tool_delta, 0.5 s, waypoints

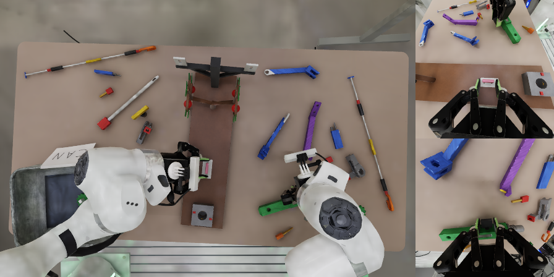R 255 825 -125, 12 99 1, 94 -11 32, 41. L -31 804 -66, 69 72 -6, -10 1 -99, 43. Camera 852, -2 100 2, 100 2 0

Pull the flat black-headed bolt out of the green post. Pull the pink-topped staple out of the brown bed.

R501500499500500500459 L500500500500500500457
